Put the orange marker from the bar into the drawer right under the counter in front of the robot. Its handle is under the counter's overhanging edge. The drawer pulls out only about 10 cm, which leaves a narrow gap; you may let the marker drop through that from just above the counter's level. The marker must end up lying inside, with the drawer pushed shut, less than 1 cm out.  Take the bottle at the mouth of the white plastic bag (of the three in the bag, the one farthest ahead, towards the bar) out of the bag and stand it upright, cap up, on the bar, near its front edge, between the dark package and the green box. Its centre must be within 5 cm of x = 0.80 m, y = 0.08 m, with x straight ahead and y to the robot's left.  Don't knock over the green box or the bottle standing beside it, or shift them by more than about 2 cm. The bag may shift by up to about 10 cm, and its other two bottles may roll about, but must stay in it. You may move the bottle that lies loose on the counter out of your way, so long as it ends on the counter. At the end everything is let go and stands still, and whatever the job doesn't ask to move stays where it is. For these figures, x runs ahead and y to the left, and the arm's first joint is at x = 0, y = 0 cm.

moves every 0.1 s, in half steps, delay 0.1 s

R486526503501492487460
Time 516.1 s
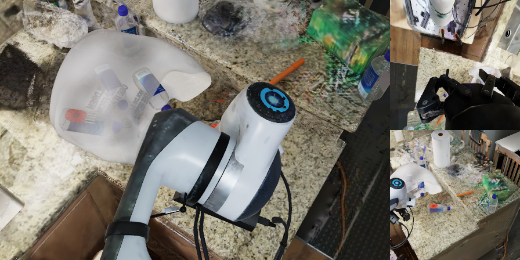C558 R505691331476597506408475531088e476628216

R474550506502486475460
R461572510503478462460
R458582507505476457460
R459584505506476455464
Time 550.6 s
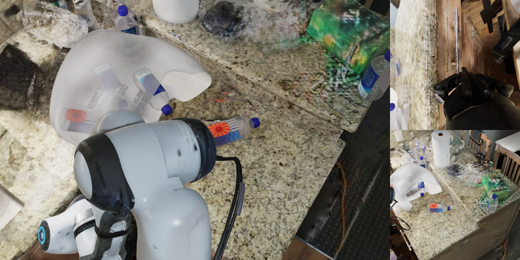C558 R472792343562573527454563437000e484637321

R530498536511498485500
R530496536511498485500
R526496530508500486500
R524494527506500485500
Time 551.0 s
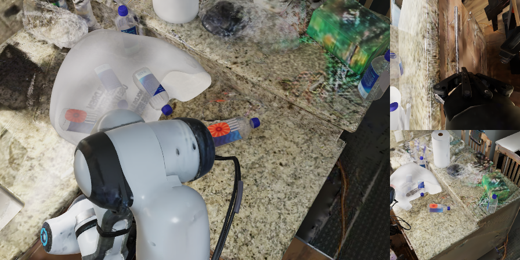C558 R473792346563571530455565439000e484638322

R521494524505500487500
R521494522505500487500
R519494521505500489500
R519494521505500489500
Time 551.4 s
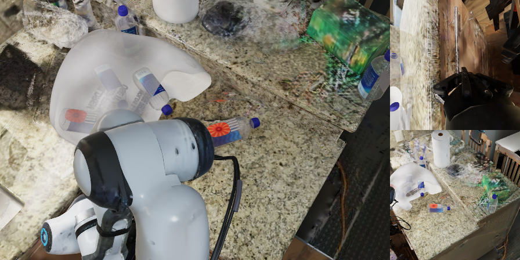C558 R474792346564570530455566440000e484638323

R518494518504500491500
R514494512503500493500
R510494508
R508492506
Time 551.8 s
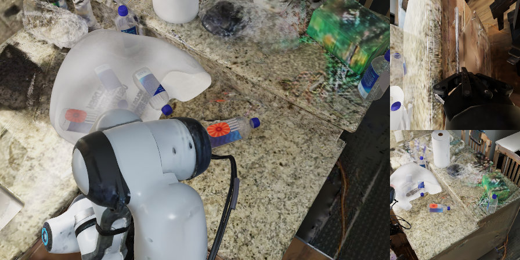C558 R475792348566568531458569441000e483639324

R508492506
R507492505
R507492505
R491492481497500501500
R473490456492500503500
R458464439485500509500
R442438424479500515500
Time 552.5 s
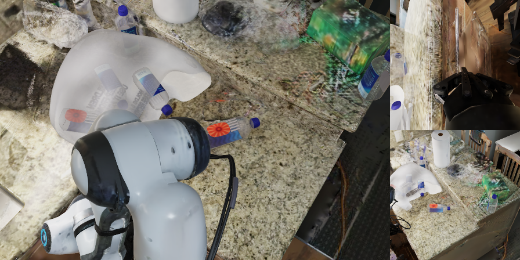C558 R474792347567568531458569441000e482638323

R447394435473498519500
R459362453469498522500
R481362473474496522500
R499378487481494520500
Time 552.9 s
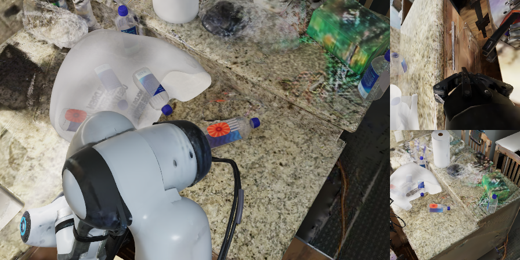C558 R465780340563575520452558434000e483628311

R506398490486492518500
R505412487489494517500
R511410515494494526540
R516404545500496537540
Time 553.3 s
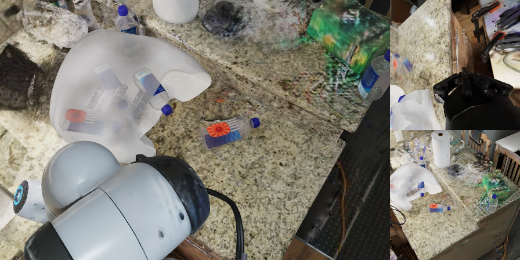C558 R463764340556582511447546429001e481616285

R530418575509498541540
R537434589517498542540
R536456586518500540532
R530472579516500541523
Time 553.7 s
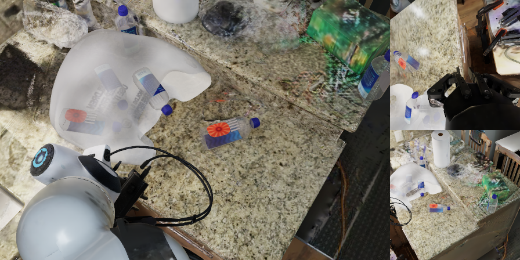C558 R467752351540591512438536431037e477613264

R526480578516502541513
R525482582516502541500
R524482583516502541500
R523482585516504541500
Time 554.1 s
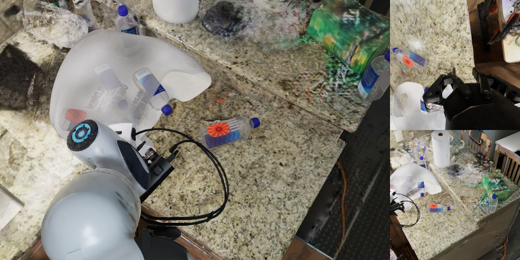C558 R472747364523596517430528435055e480612263

R520482588515504543500
R516480593513504542500
R515480599516502541500
R518480603516502539500
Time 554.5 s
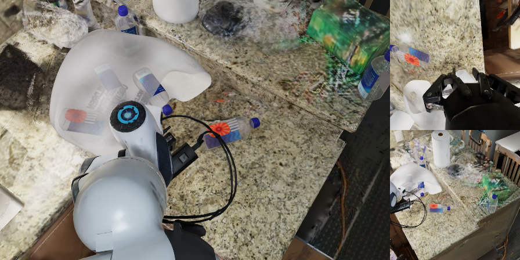C558 R477743375504597522422517439055e485612267

R519482605516504539500
R523484607517504537500
R526490610516506535500
R529496614517506533500
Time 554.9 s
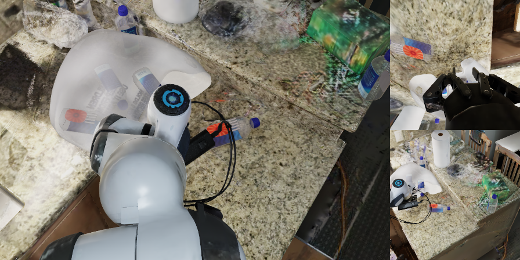C558 R479739388484595528419503442055e489612275

R527508613514506529500
R525518612512506529500
R523528607511504526500
R521534595509504521500
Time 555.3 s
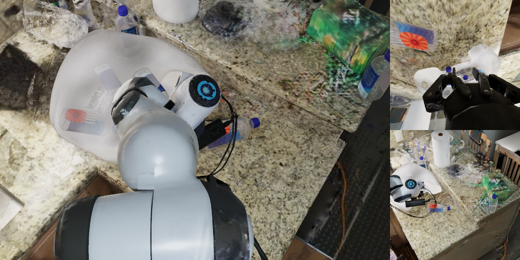C558 R481738402469589535417493445055e491615285

R524534583508504518500
R521528559506504511500
R521524550505504509500
R518522540506504507500
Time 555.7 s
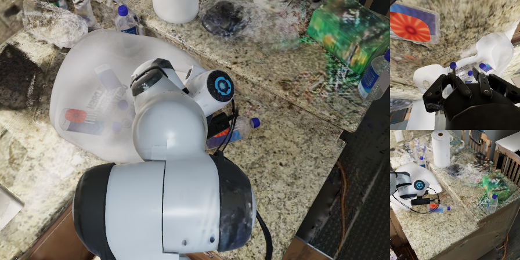C558 R482741412462585537417487445055e493618296

R517520537506504507500
R517520533504502506500
R518520529504502506500
R518518529505504504500
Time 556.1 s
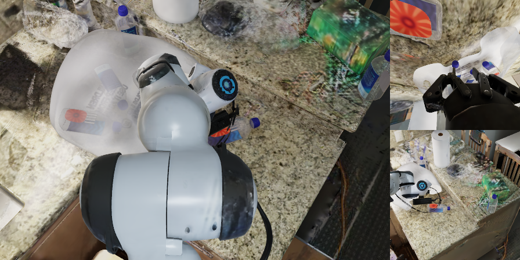C558 R483743416459583538418485445055e494620300

R519518527505504504500
R517518527505504504500
R516516519
R515514515
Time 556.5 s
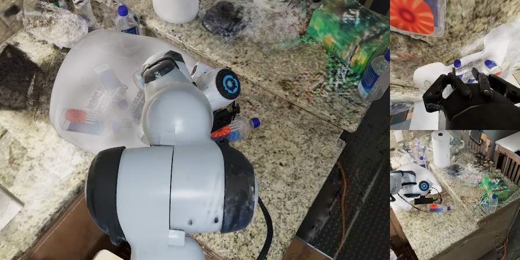C558 R483744419458582539418484446055e495622303

R515512511
R517510507
R515508506
R516508504
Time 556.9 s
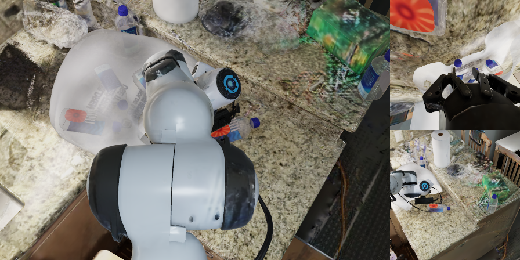C558 R483745420457581540418483446055e495623304

R516508504
R512508503
R507506503
R503502503
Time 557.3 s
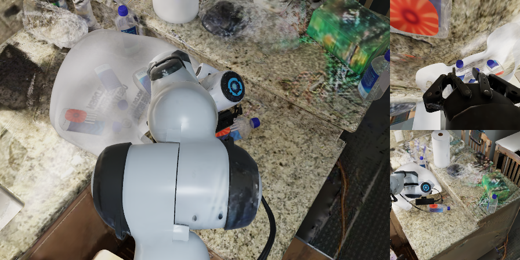C558 R485746421457581540417483446055e496623304

hold
hold
hold
hold
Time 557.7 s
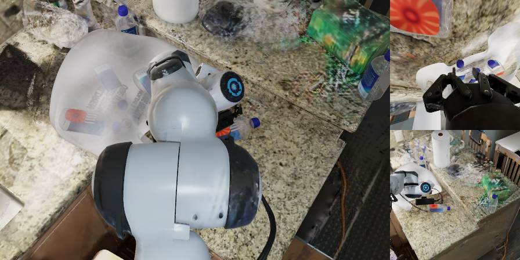C558 R485746421457581541417484446055e496623305

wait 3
R491518507
R482536517
R482534517
R479540524
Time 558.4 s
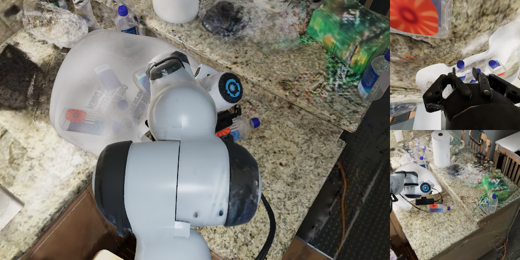C558 R484748422458581541417484447055e496624306

R480538527
R482536527
R487526521
R490524520
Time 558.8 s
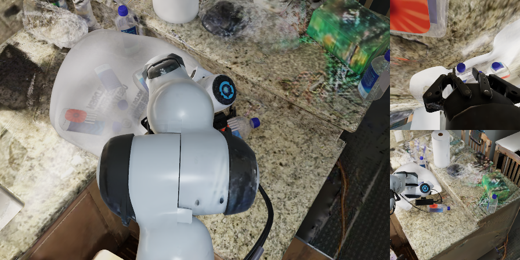C558 R481753424458581541417483447055e497627311

R491520518
R491518518
R489516517
R489514515
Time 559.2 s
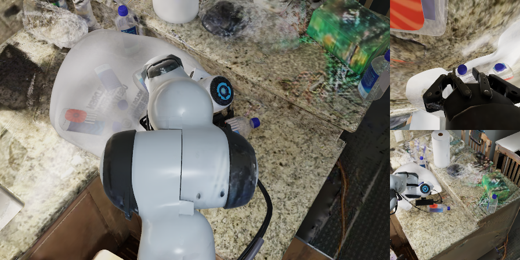C558 R480756426458581541417483447055e497629313

R490514513
R493514512
R494510510
R494508508
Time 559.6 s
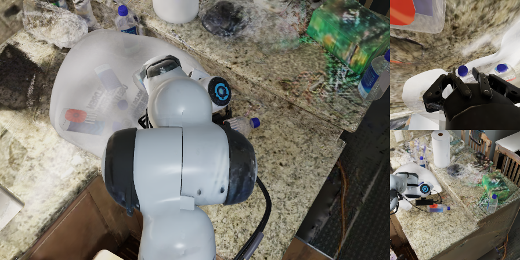C558 R479758427458581541417483447055e497631315

R495504507
R497502507
R498502506500498500493
R498502506500498500493
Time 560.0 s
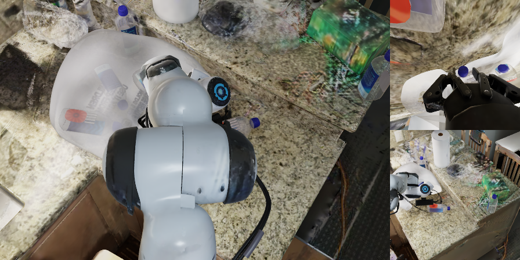C558 R479759427458581541417483447054e497631316

R498502504500498500460
R499502502500498500460
R500502500500500500460
R500500500500500500466
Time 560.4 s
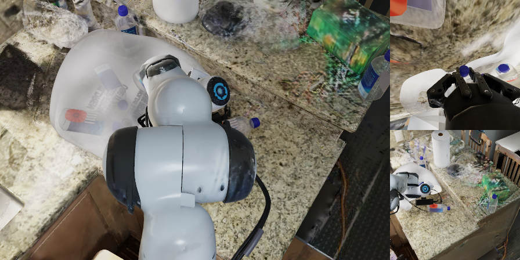C558 R478759428458581541417483447033e497632316

R501500498500500500468
R501500498500500500468
R501500498500500500468
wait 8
R516472483492500494490
R531446467485500489490
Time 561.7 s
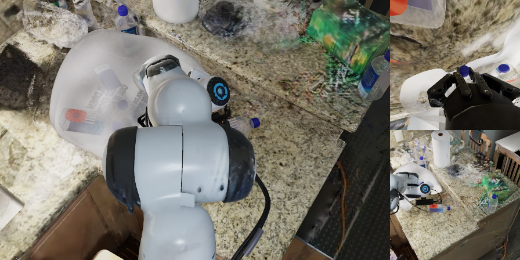C558 R479759428458581541417484447031e497631316

R545426447478498485490
R552414426477496482490
R554420412479494483490
R555432404482492482490
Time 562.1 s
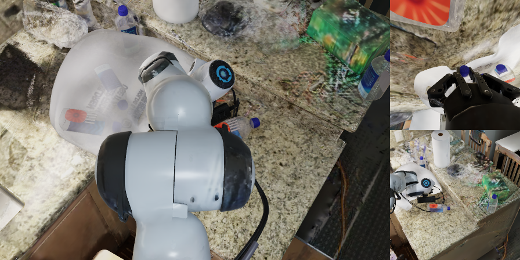C558 R486751425464587534417487445031e495627311

R554444401483490482490
R556452402484490481490
R557450404485488479490
R560444408483488478490
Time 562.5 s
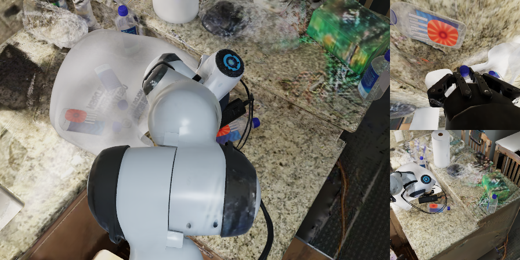C558 R496744415472592527420492441031e496621301

R570424419481484473490
R580406427481482468490
R588386450481480462490
R589372472480480459490
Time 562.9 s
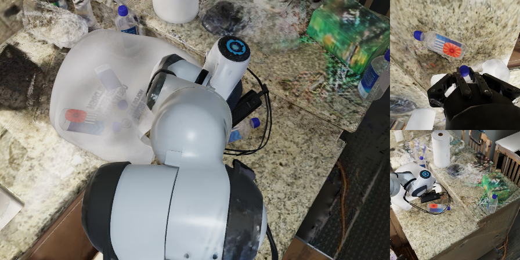C558 R507734406483597517426499433031e496617292

R591364494480480459490
R592364508480480459490
R595366515479480457490
R598370519479480457490
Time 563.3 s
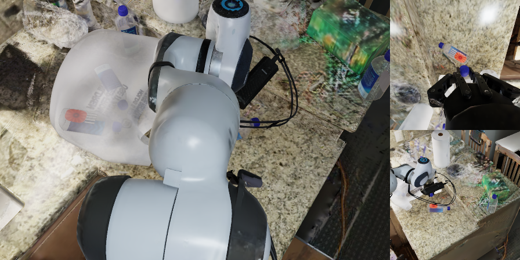C558 R519715405501600508437507423031e496615287

R598374525480478455490
R599378532480476455490
R596394546478474454490
R592406555477474456490
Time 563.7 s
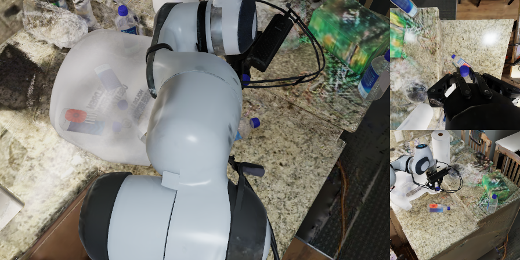C558 R533695407522597501449513415031e496616289

R586426565479476457490
R580442569478478459490
R575456574480480459490
R571464579482480460490
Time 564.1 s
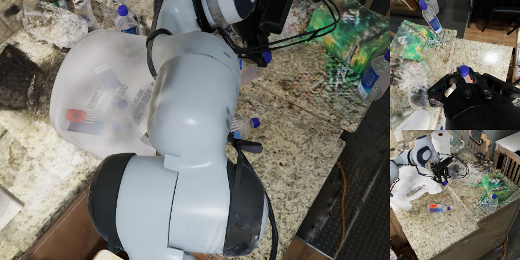C558 R545685415542591497465513407031e497620298

R567474584481480462490
R566478586481480462490
R565484589483482463490
R564488591485482463490
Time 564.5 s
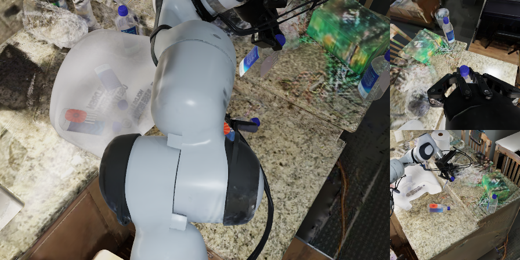C558 R554682426559581496479510403031e497626309

R564490591485482463490e495580591
R564490591486482462490e494584588
R562494590486482462490
R559500593489482463490
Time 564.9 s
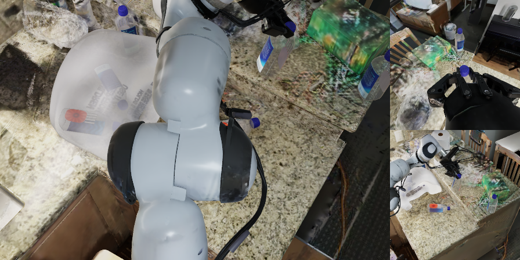C558 R562682437571570496491504400031e497635320

R546500573494486474490
R538512555498490480490
R530518538500494485490
R524522527500496489490
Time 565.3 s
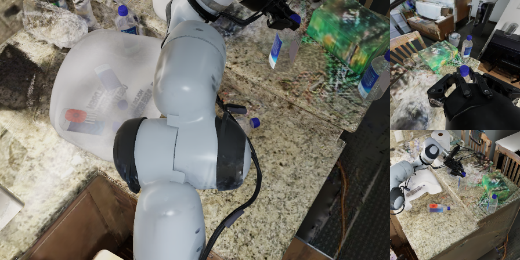C558 R567686446579561498498499400031e497644328

R518524518501498492490
R515522515503500493490
R514512512505500493490
R513508510507500494490
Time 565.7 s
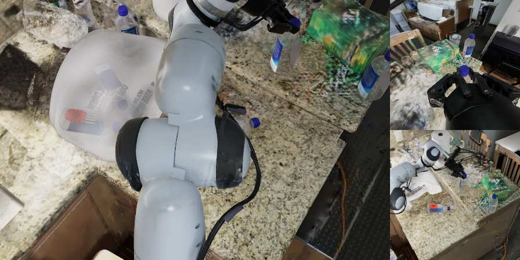C558 R568691447580560498500497400031e497646329

R512508507507502494490
R513510505507502494490
R513514505507502494490
R513518505507502494490
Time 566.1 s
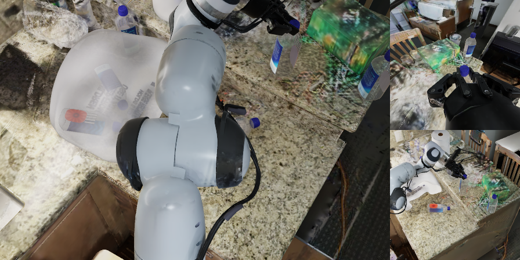C558 R568692448580559499501497400031e497647330

R512516503507502494490
R513510501507502494490
R511504500506502496490
R511498500508502497490
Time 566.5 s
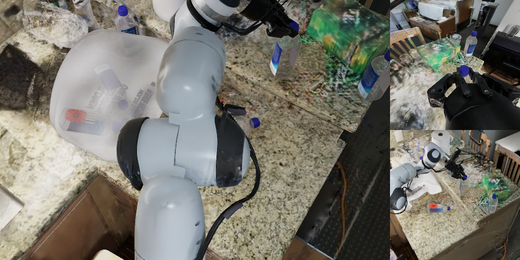C558 R568695448581559499501497400031e497648331

R511498500508502497490
R511498500508502497490
R510498497506502496490
R508500497
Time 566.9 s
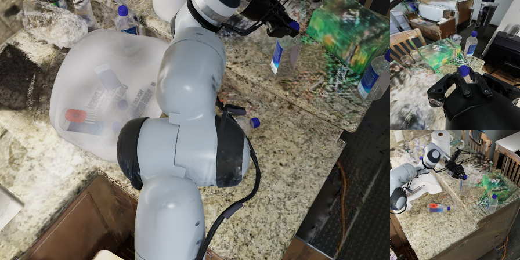C558 R569695449581558499500499400031e497648331

R504498495
R502498496
R500496496
R499496497
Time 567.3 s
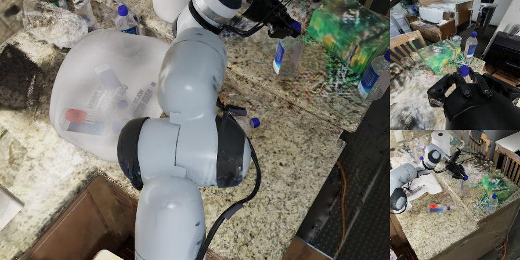C558 R570695449582557500499500400031e497647330

hold
hold
R497502501
R497504501
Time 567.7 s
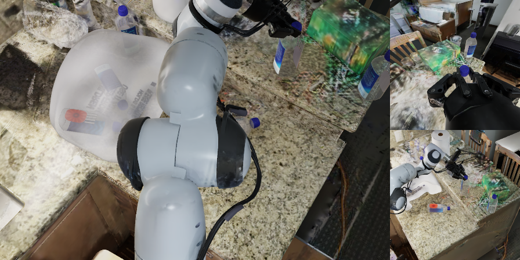C558 R570694448582557500499501400031e497647330

hold
hold
hold
hold
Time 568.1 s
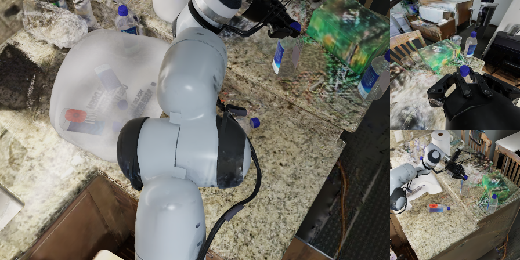C558 R569695448582558500500500400031e497647330

R500500500500500500532
R500498500500500500532
R499498502500500500532
R499500502500500500524
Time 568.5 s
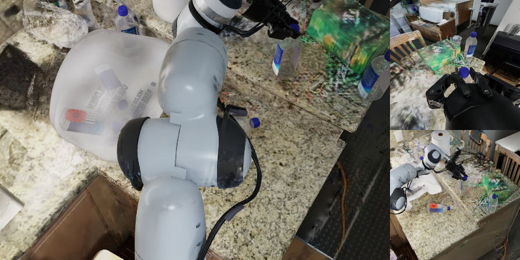C558 R570695448582558500500500400044e497647330

R499500502500500500515
R500500500500500500505
hold
hold
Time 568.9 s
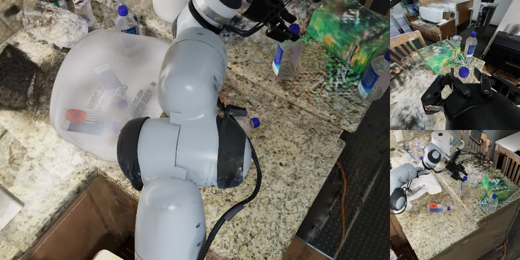C558 R569695448582558500500500400064e497646330

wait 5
R464470498
R427438498
R400414474
R385400448
R417426449
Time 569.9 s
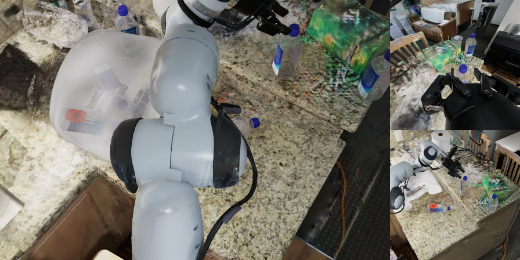C558 R561687448582558502501502400064e495644328

R454460455
R488492465496504500500
R506508474494506500500
R506510485496504498500
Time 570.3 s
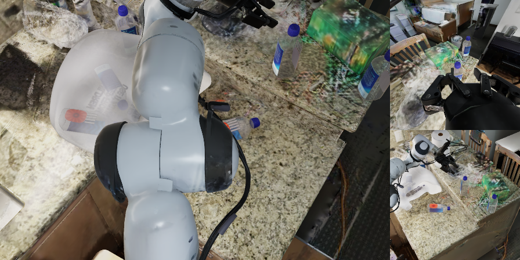C558 R552679444581558502501501400064e491638323

R502502494
R498496499
R497492501
R497492503
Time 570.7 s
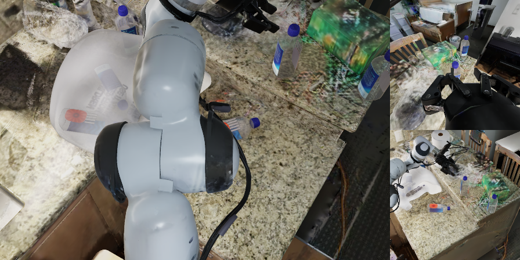C558 R553681442582558500500500400064e491638323

R497494503
R497496503
R497498503
hold
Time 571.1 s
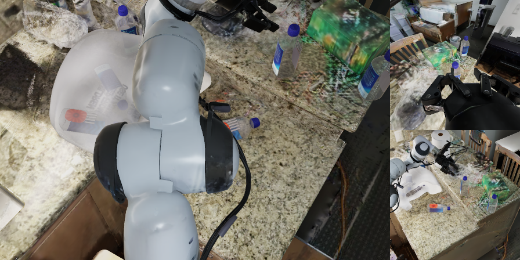C558 R553680442582558500500500400064e491637322

hold
hold
hold
hold
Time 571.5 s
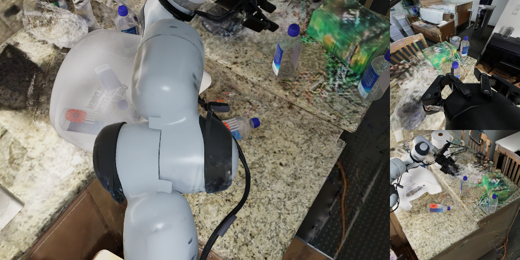C558 R553680442582558500500500400064e491637322

hold
hold
hold
hold
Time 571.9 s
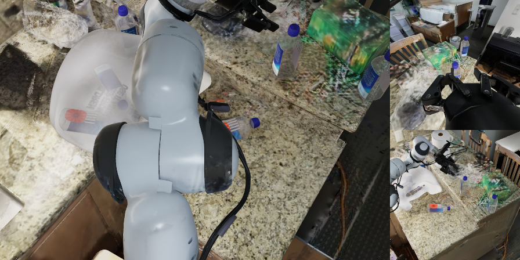C558 R553680442582557500500500400064e491637322

hold
hold
hold
hold
